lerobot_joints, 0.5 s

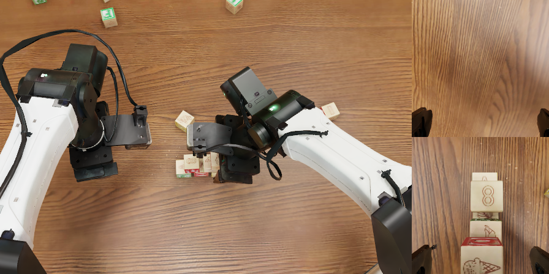R joints 33 100 66 -43 -23 -54, 265 0 87, -2 45 -89, 100 0 -2, 78. L joints -8 91 72 -72 0 70, 270 212 133, -1 0 -100, -98 -18 1, 78. Camera 28 30 890, 33 -1 -94, -3 -100 0
{"right_j1.pos": 32.6, "right_j2.pos": 99.9, "right_j3.pos": 66.4, "right_j4.pos": -43.2, "right_j5.pos": -23.3, "right_j6.pos": -53.8, "right_grip.pos": 80, "left_j1.pos": -8.4, "left_j2.pos": 90.9, "left_j3.pos": 72.3, "left_j4.pos": -72.0, "left_j5.pos": -0.4, "left_j6.pos": 70.5, "left_grip.pos": 79}

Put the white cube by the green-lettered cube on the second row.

{"right_j1.pos": 27.9, "right_j2.pos": 97.8, "right_j3.pos": 76.2, "right_j4.pos": -56.2, "right_j5.pos": -20.8, "right_j6.pos": -50.4, "right_grip.pos": 71, "left_j1.pos": -9.5, "left_j2.pos": 92.2, "left_j3.pos": 73.1, "left_j4.pos": -71.5, "left_j5.pos": -0.4, "left_j6.pos": 70.2, "left_grip.pos": 80}
